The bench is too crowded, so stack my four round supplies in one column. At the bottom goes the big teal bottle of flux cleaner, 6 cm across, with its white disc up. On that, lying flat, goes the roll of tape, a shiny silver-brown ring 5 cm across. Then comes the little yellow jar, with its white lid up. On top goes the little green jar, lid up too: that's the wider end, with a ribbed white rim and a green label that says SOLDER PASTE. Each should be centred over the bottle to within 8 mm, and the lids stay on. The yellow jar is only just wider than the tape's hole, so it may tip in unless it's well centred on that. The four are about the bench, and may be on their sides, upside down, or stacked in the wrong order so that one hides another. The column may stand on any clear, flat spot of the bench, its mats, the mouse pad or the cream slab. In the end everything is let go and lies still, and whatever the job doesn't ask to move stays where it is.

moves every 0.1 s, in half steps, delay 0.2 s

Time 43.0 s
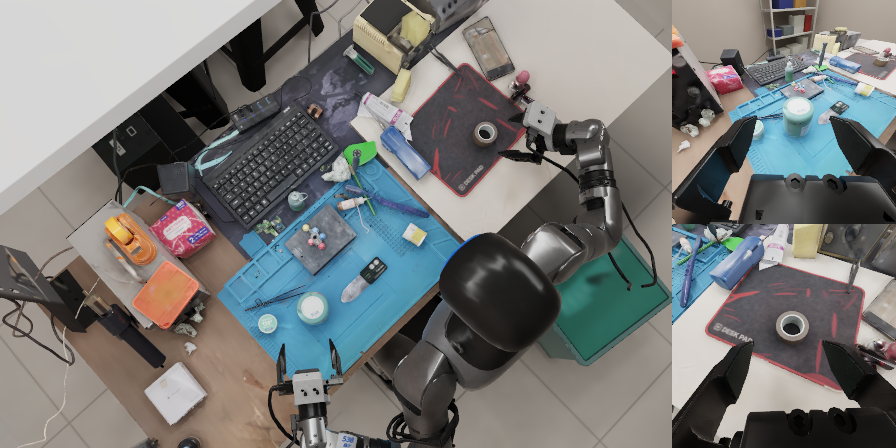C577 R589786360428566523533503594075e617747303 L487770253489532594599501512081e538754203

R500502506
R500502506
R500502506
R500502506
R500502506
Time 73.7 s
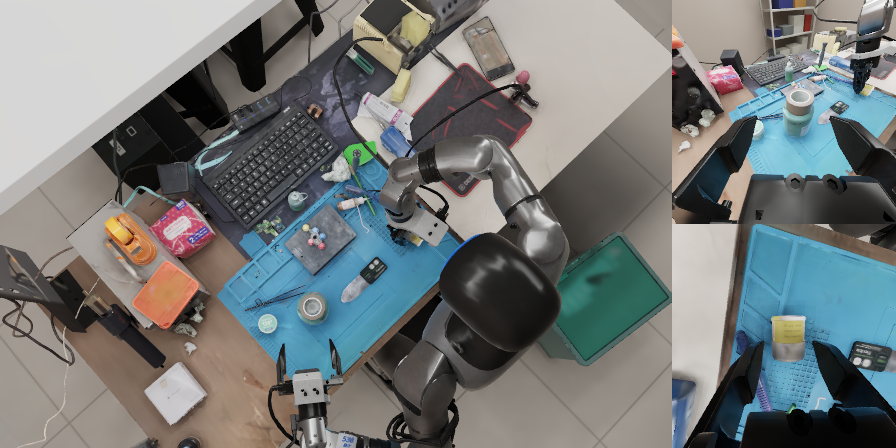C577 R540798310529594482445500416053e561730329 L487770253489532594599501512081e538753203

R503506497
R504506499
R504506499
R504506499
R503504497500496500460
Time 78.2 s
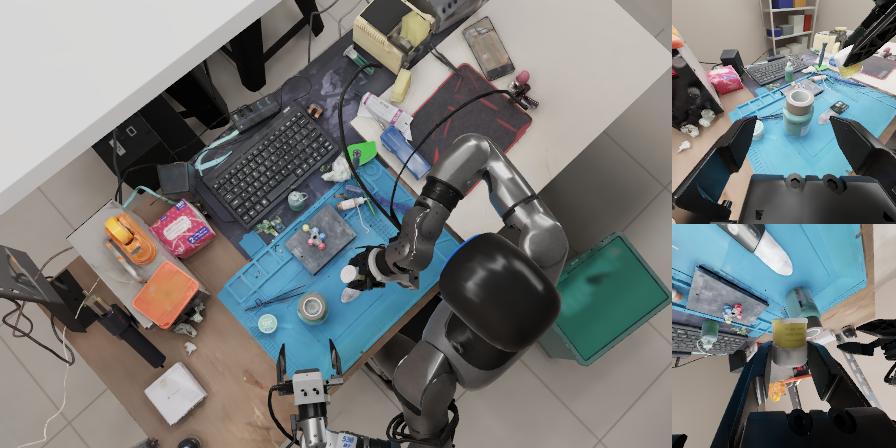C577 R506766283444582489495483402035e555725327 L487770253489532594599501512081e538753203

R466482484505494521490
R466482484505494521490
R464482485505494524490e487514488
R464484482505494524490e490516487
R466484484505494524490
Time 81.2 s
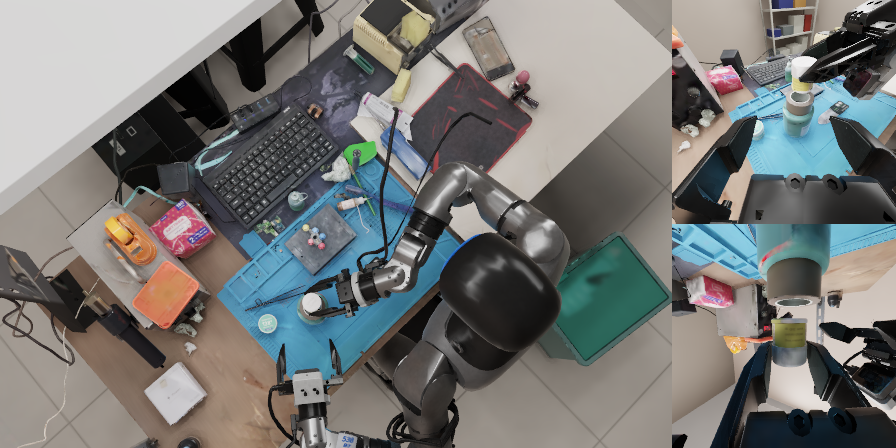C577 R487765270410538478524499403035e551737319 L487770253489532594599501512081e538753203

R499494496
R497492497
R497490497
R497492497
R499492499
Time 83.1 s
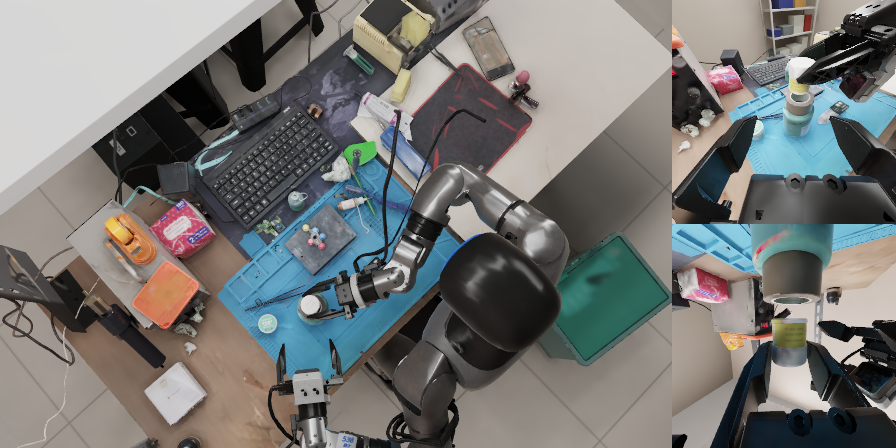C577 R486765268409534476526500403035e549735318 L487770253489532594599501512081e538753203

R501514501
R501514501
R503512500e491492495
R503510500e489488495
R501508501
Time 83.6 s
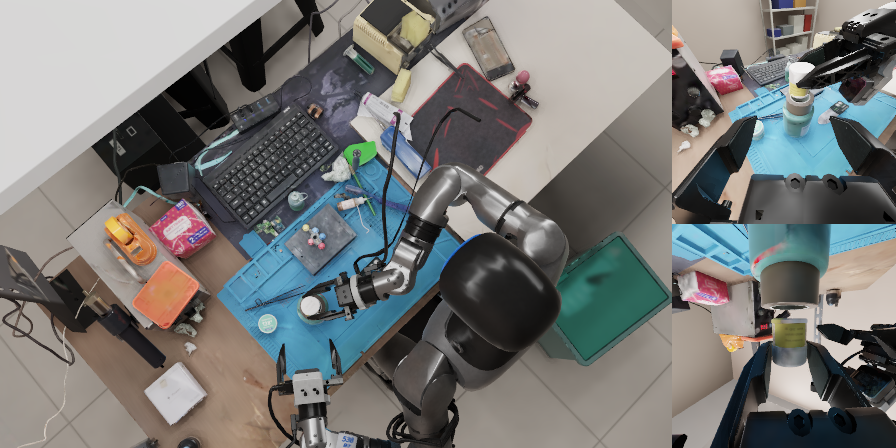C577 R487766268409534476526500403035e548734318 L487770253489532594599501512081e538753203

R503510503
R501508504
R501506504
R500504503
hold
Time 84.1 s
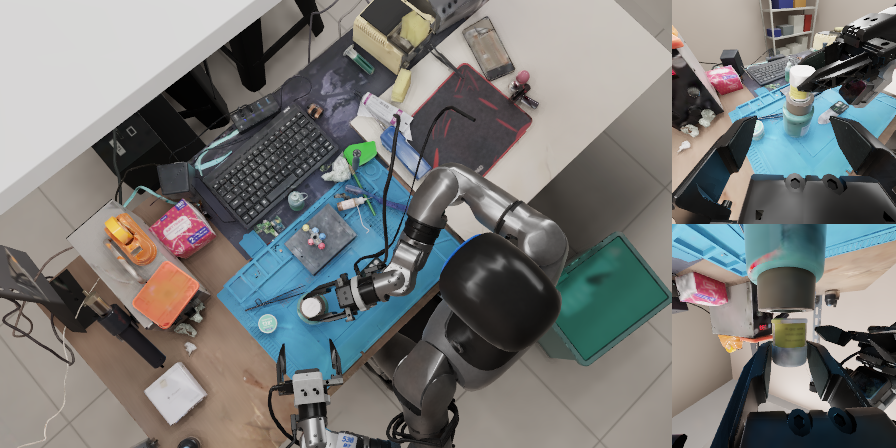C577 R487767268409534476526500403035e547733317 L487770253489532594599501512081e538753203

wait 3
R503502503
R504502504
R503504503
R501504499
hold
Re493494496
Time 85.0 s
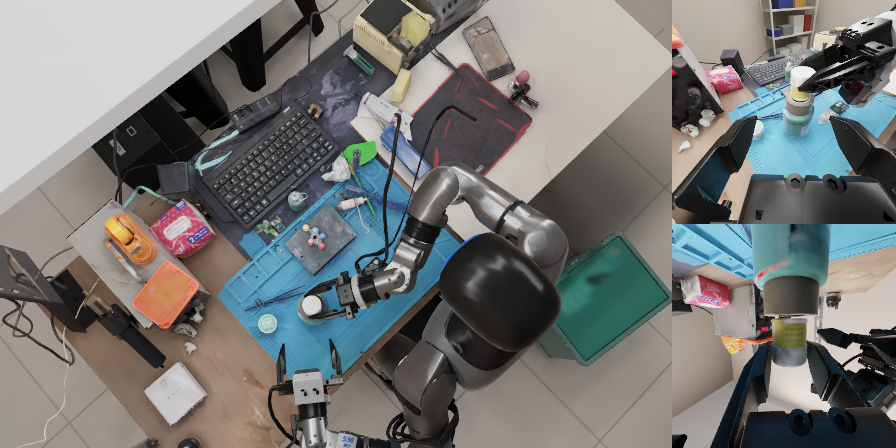C577 R487768269409535477525500403035e547733317 L487770253489532594599501512081e538753203

R501500496e493492496
hold
hold
hold
hold
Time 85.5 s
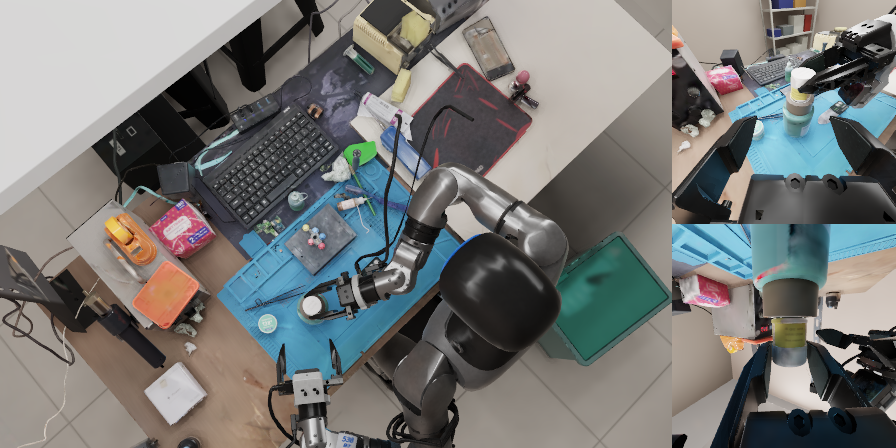C577 R487768269409535476526500403035e546733317 L487770253489532594599501512081e538753203

R500500500500500500519
R500498500501500501519
R500498500501500501517
hold
hold
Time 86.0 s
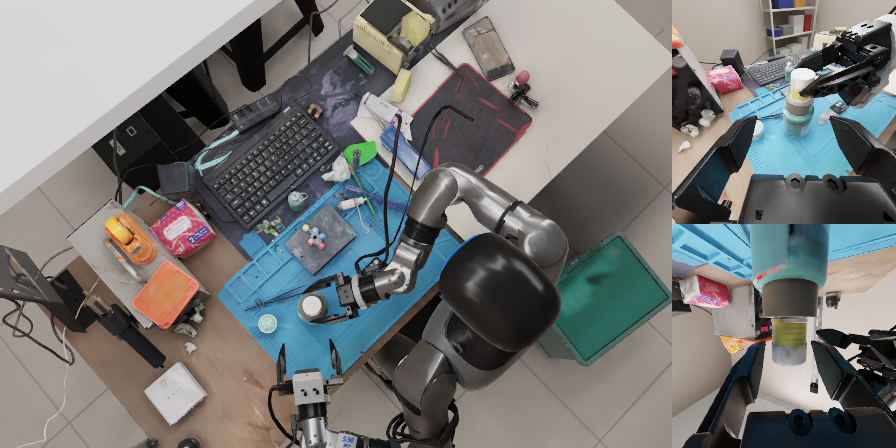C577 R487768269409535476526500403051e546732317 L487770253489532594599501512081e538754203

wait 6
R510494501 L492510500499496499500
R518488504 L482518499499492499500
R526484508 L476526499499490499500
R521486507 L479524499499492499500
R523486505494498497500 L479522499499490499500
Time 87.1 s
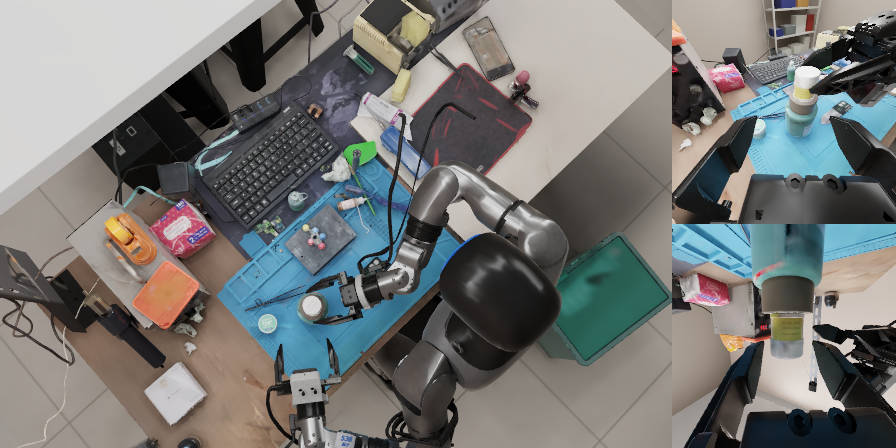C577 R489767269409534476526501403053e547731318 L486771253487532594599500514081e538754203

R524486509491500495500 L475520500499488499500
R527484512489500495500e510476518 L472520501499486499500
R528486508487500493500e507476515 L472522501499486499500
R528488511489500492500 L472522501497486497500
R526494511490502490500 L475520500499488499500
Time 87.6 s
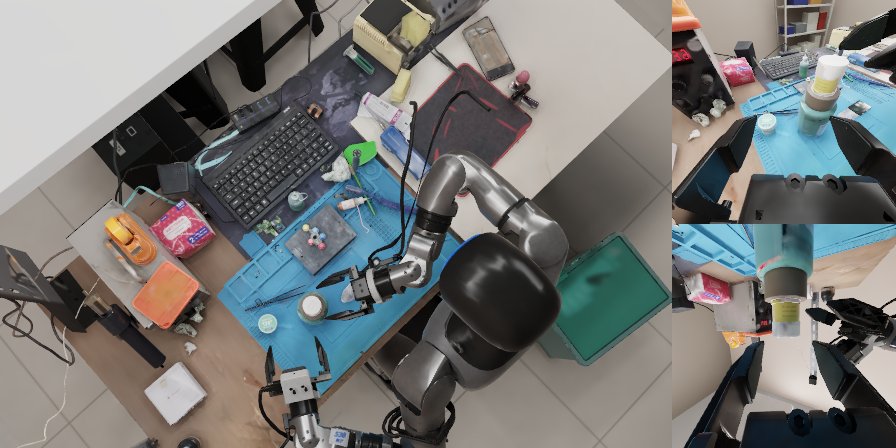C577 R494763270410534473527497404053e549728322 L480775253479533592598500522081e535757205

R520496508489500492500 L480524500499490499478
R516502507489500492500 L480528500499492499478
R513504510487500493500 L483532500499492499487
R514506508487500493500 L483532500499492499500
R513506510487500493500 L484532502499492499500
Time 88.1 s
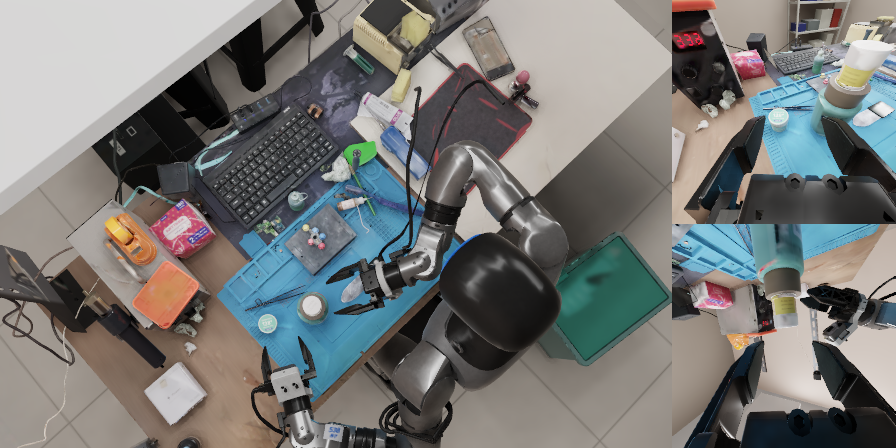C577 R498761272411536471526488404053e552725325 L475780253472534590595500530061e533759208

R513506510489500492500 L486530503499492499500
R510506507490500493500 L492524503
R511506508489500492500 L494522503
R514508508487500493500 L494522503500498500500
R516510512487500493500 L496522504
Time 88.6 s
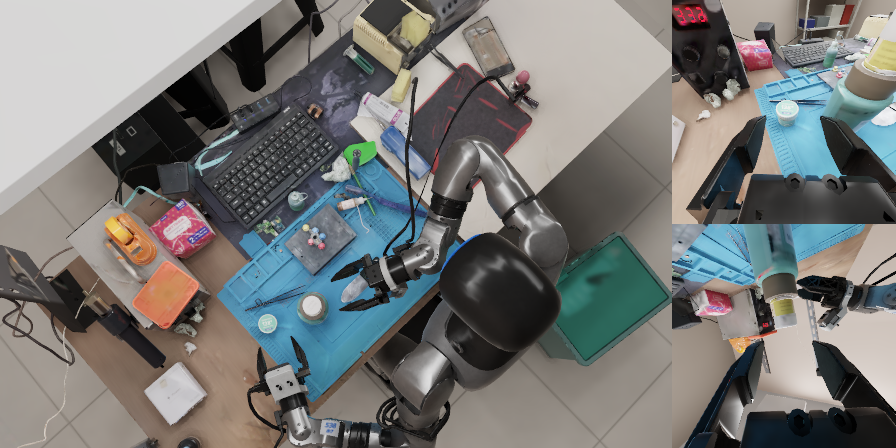C577 R501761274413536467527480406053e555725327 L471785253467535588594499535060e532761210

R514510508487500493500 L499520504
R511508508489500495500 L499518504500498500500
R511506508489500495500 L499518504
R511506508489500495500 L497516506
R509506505491500495500 L497510506
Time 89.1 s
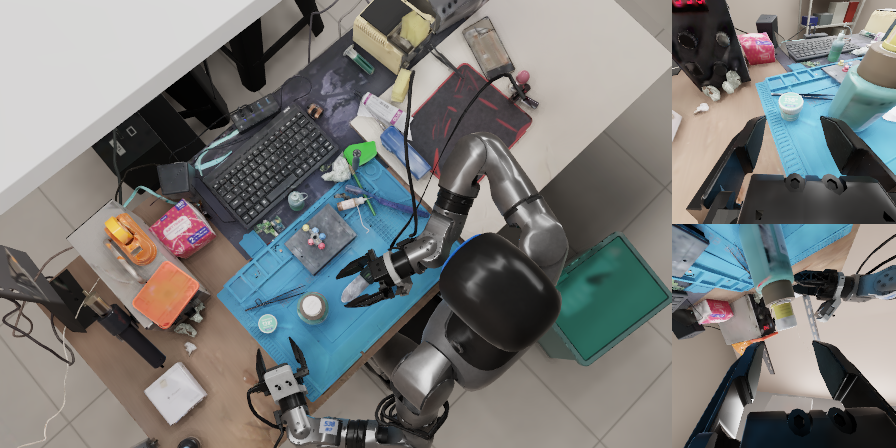C577 R503762275414535464527472408053e558726329 L470790252466536587593499537060e531762211

R510506504494500494500 L501506504
R510506507496500496500 L503502506
R511504508494500497500 L502502507
R511504505493500496500 L502502507
R511504505493500496500 L503502506
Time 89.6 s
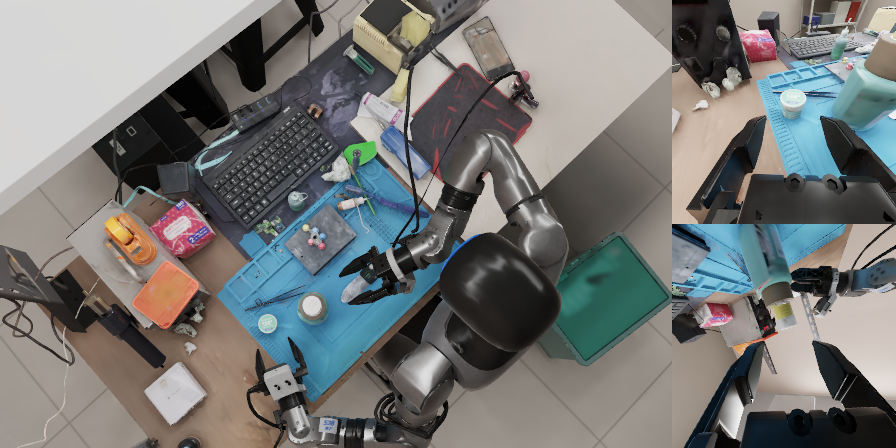C577 R504762276415535462528468409053e561726330 L470791252465535587593499538060e530762212

R510504504494500494500 L501500504
R511504505496500496500
R511504505496500496500
R510504507496500496500
R510506504493500496500
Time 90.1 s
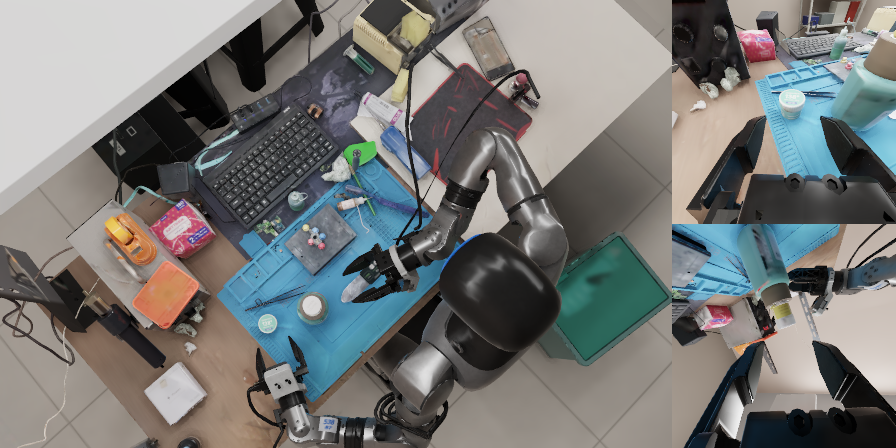C577 R506762277415534460528465411053e563726331 L470791253466535587593499537060e530763212

R511506505493500496500
R511504505496500496500
R510504507496500496500e506492503
R509504503
R504506504
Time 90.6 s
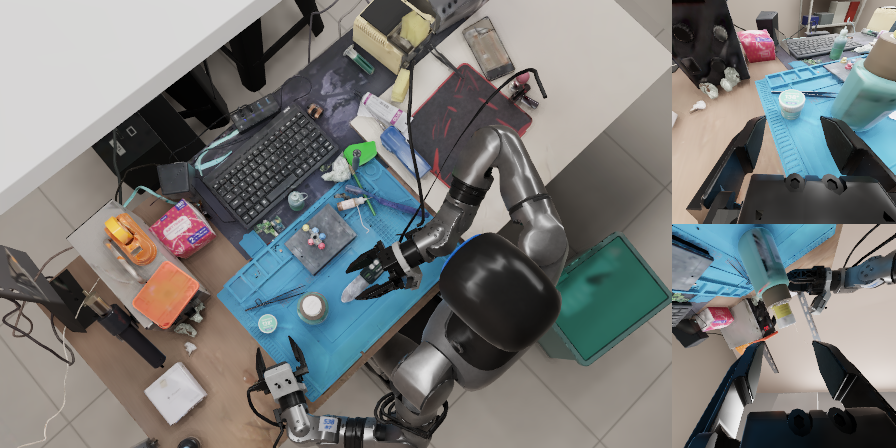C577 R508762278416534458529462412053e565725332 L470791253466535587593499537060e530763212

R503506503
R503504503
R503506503
R501504501
hold
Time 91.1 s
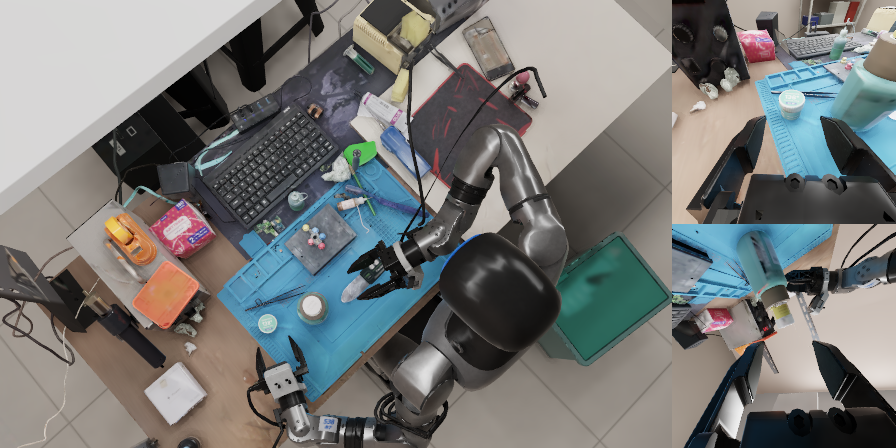C577 R508762278416534457529461412053e565725332 L470791253466535587593499537060e530763213

hold
L497504511501498499500
L493506521
L491508524
L492508520
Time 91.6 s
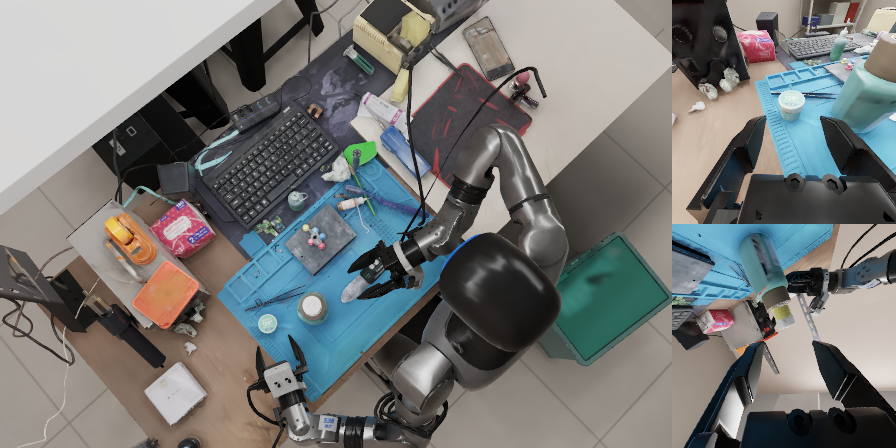C577 R508762278416534458528461412053e565725332 L470791254465535587593499537060e530763213

L495510517
L495512517
L495512517
L495510514
L496510513
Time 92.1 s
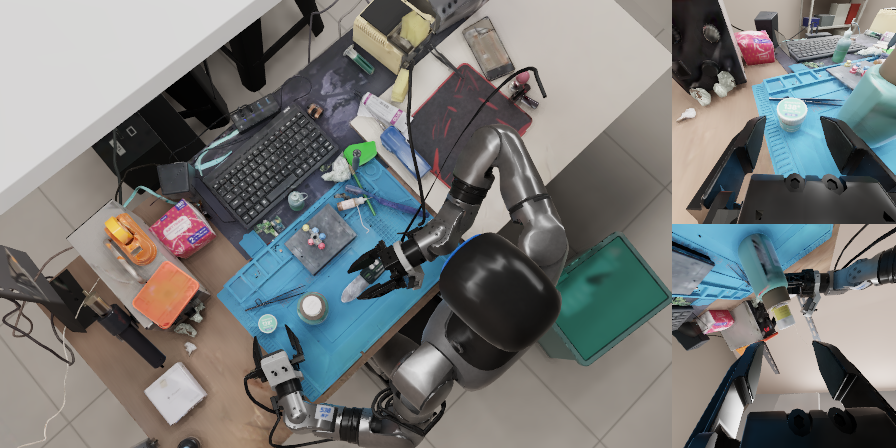C577 R508762278416534458528461412053e565725332 L468792258465535587593499537060e528764215

L497508509
L497508509
L496506510
L496506510
L496506510
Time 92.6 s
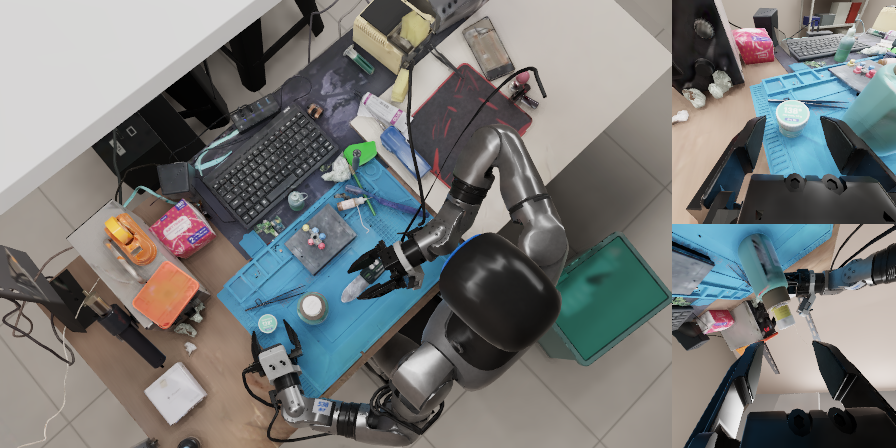C577 R508762278416534458528461412053e565725332 L467794261465535587593498538060e527765217

L497506509
L499506510
L497504509
L497504509
L497504509
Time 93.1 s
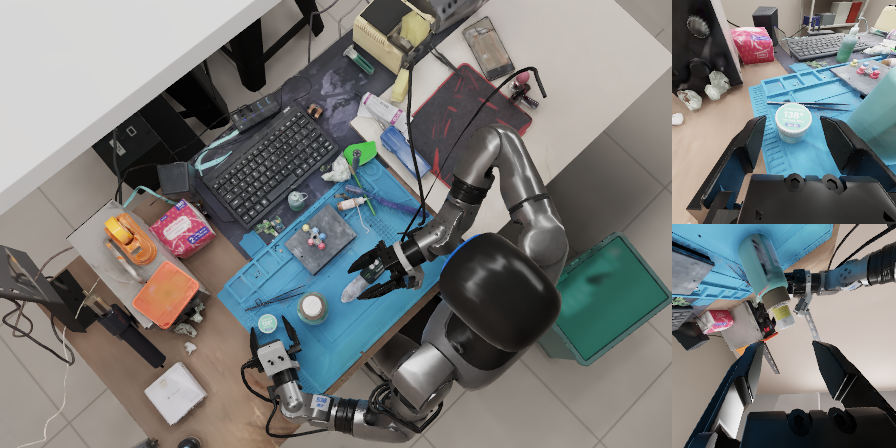C577 R508762278416534458528461412053e565725332 L466795263465535587593498538060e526765218

L497504509
L497504509
L499504507
L499506507
L499504507
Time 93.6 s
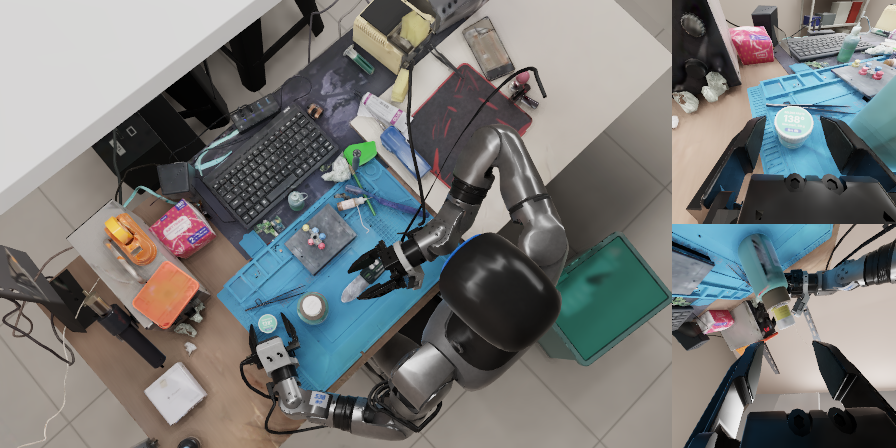C577 R508762278416534458528461413053e565725332 L466795264465535587593498538060e525766219

L499502507
L499502507
L500502506
L499502504
L500500503501500501460
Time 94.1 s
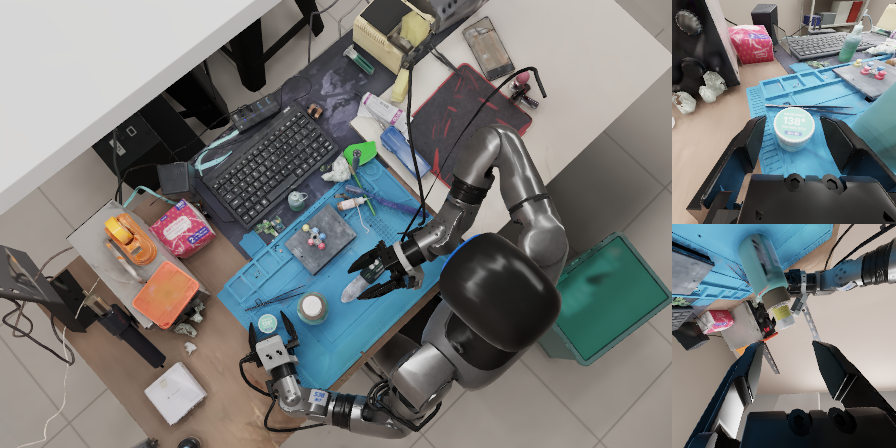C577 R508762278416534458528461413053e565725332 L465796265465535587593498538060e525766220

L500500503501500501460
L500500503501500501460
L500500503500500500464
L499500501500500500464
L500500500500500500464
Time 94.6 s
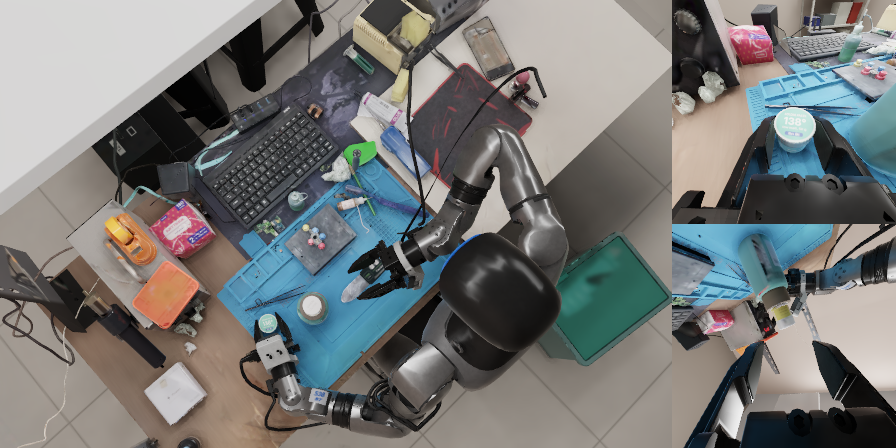C577 R508762278416534458528461413053e565725332 L465796266465535587593498538037e525766220

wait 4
L503476500500502500490
L504454501500506500490
L511416505501514501490
L514390505503520503490
L523376508503522503490
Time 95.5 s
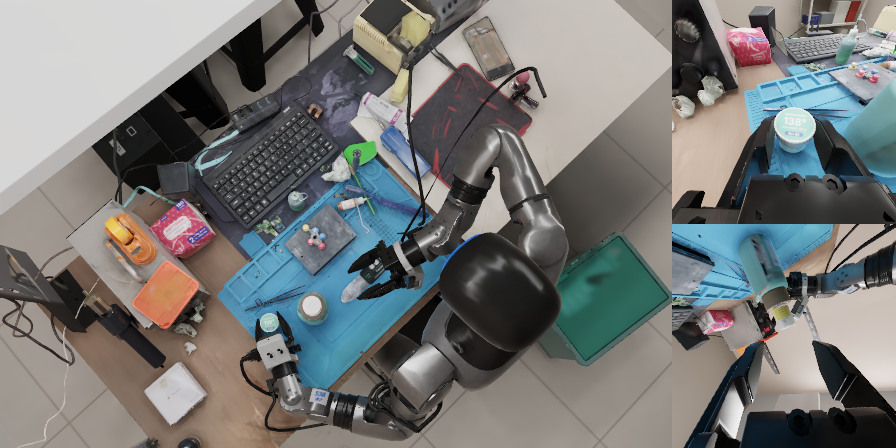C577 R508762278416534458528461413053e565725332 L466792266467536587593498536037e525765218

L530374512501522501490
L537374513501522501490
L543376513501522501490
L554386513503526500490
L563394516501530499490
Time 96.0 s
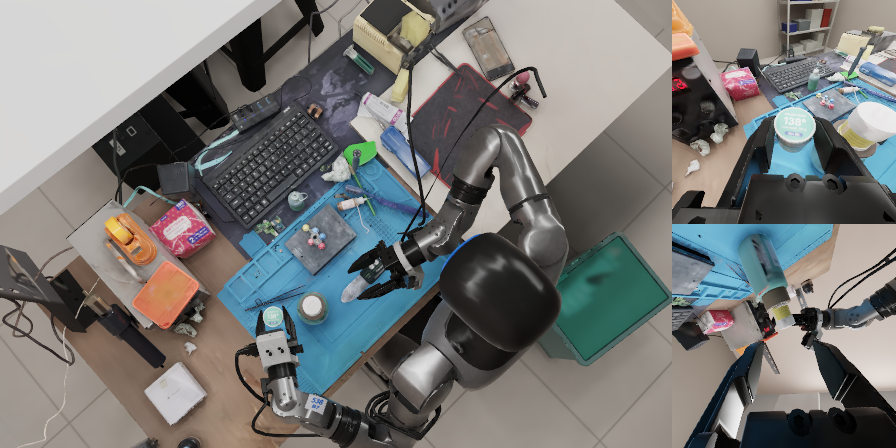C577 R508762278416534458528461413053e565725332 L471770268480535591598499522037e523760211

L551432513501526499490
L538466509500518500490
L524490504500512500490
L520494502499512501490
L517496503500510500490
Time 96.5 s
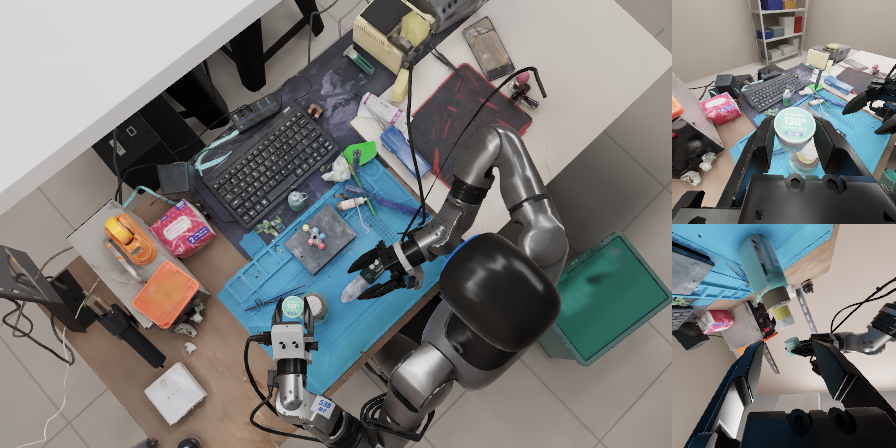C577 R508762278416534458528461413053e565725332 L483752272498534594600498503037e516755209

L516496504500510503490
L516496504500510503490
L513496501500508500490
L510496501500508500490
L507500501500508500490
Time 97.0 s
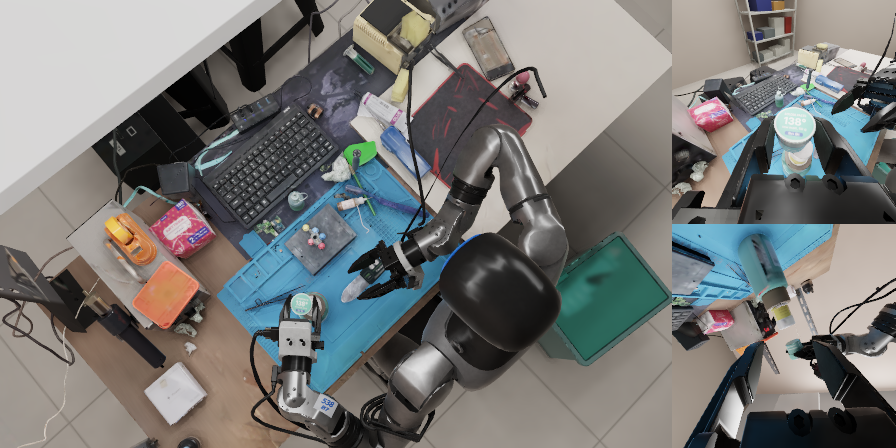C577 R508762278416534458528461413053e565725332 L486751272504534594600499496037e516755208

L506504500499508501490
L503506500
L499508499499504501490
L499508499
L499508499499504501490
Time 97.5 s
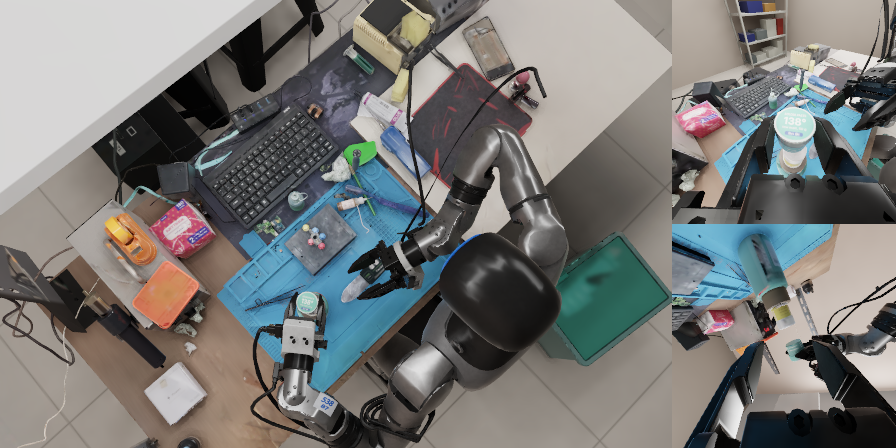C577 R508762278416534458528461413053e565725332 L489752273510533594599498490037e516755208

L500508497
L500508497500504500490
L499508499500504500490
L499508499500504500490
L499508499500504500490
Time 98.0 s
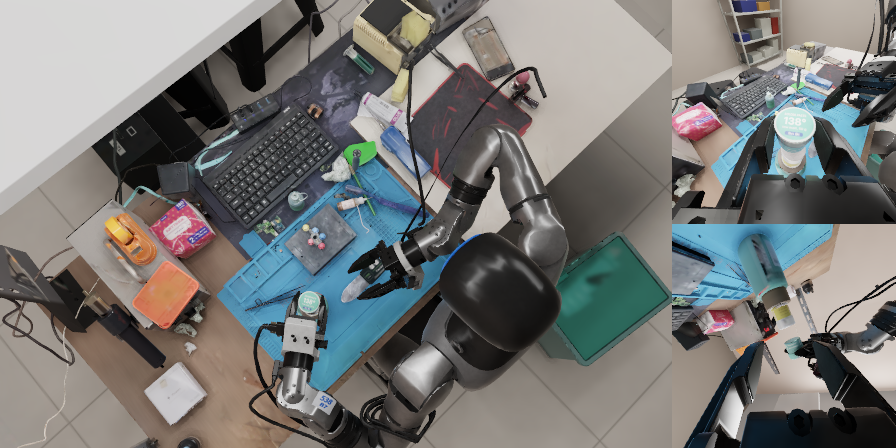C577 R508762278416534458528461413053e565725332 L490753274514533593599499486037e517755208

L499506499
L497504497
L497502497
L497500497
L496500499
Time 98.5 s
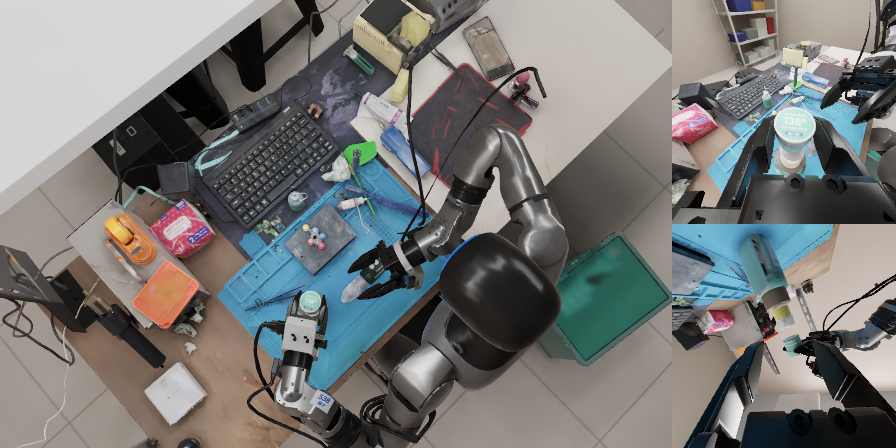C577 R508762278416534458528461413053e565725332 L490755274517533593598499483037e517755208

L494500497
L497500497
hold
hold
hold
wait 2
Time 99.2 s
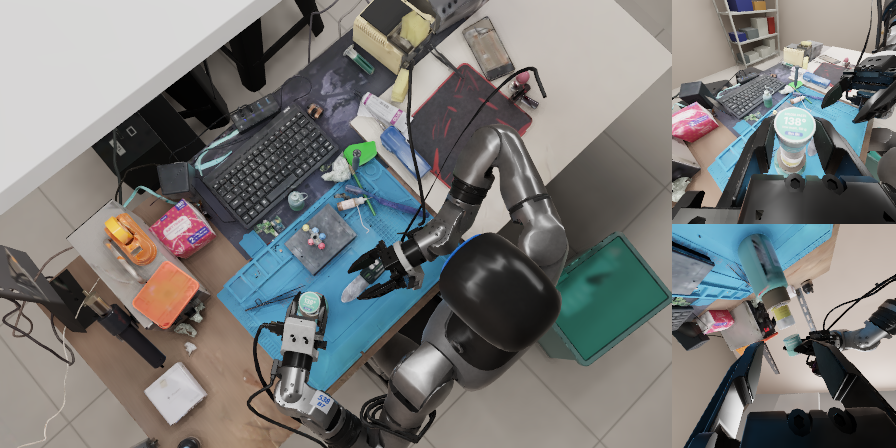C577 R508762278416534458528461413053e565725332 L490755273516533593599498483037e517755208

L500504500
L499508499
L499510499
L500512500
L503510500
L503510500
L503510500
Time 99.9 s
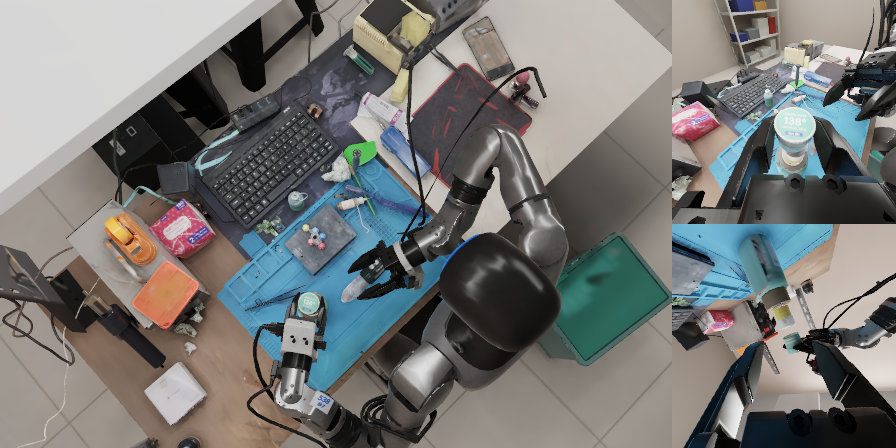C577 R508762278416534458528461413053e565725332 L489756273515533593599499484037e518756208

L500510500
L501512499
L501512499
L503510500
L501510501
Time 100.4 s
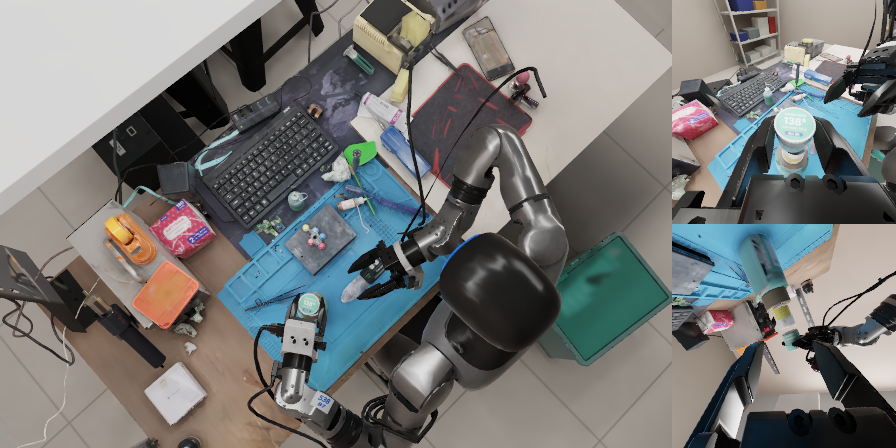C577 R508762278416534458528461413053e565725332 L489758273515533593599499484037e519756208

L503508500
L503506500
L503504500
L501504501
L501504501
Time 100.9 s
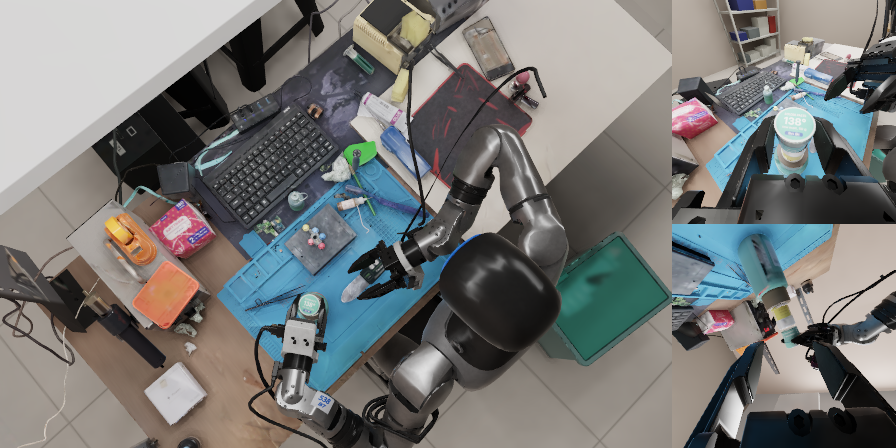C577 R508762278416534458528461413053e565725332 L489759273515533593599499484037e519757208

hold
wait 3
L500502500
L500504500
L500504500
L500504500499502501523
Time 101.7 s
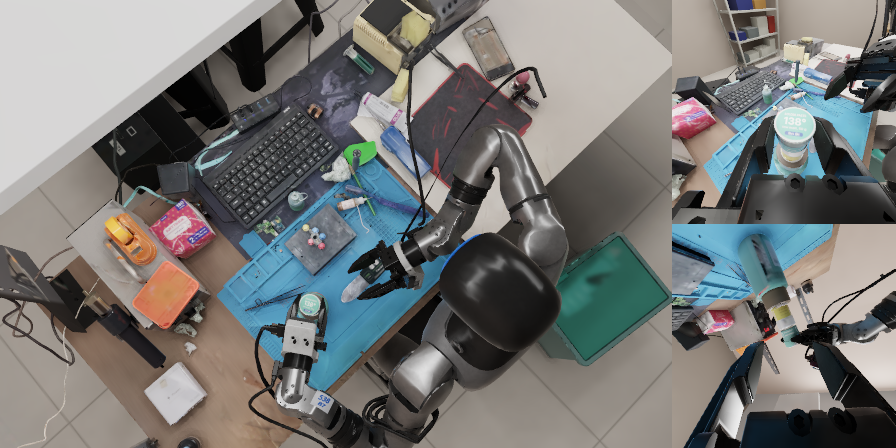C577 R508762278416534458528461413053e565725332 L490760273516533593599499484037e519757208

L500502500500502500523
L500502500500500500519
hold
hold
hold
